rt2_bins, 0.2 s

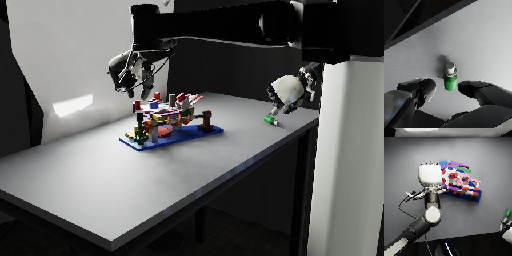R 259 -296 56, 42 -27 -87, 41 91 -8, 28, tips -12 -99 80, -12 -45 85, -23 -74 14, -41 -74 7, -58 -73 -5. L 499 157 159, 7 -33 -94, 98 21 0, 30, tips 11 -100 79, 13 -44 78, 18 -72 14, 35 -73 4, 53 -71 -3. Camera -527 1046 492, 64 -71 -31, -74 -67 0

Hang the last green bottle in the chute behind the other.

0 129 127 124 129 127 128 166 128 128 128 128 128 128 128 128 128 128 128 128 128 128 128 128 128 128 128 128 128 156 128 128 128 128 128 128 128 128 128 128 128 128 128 128 128
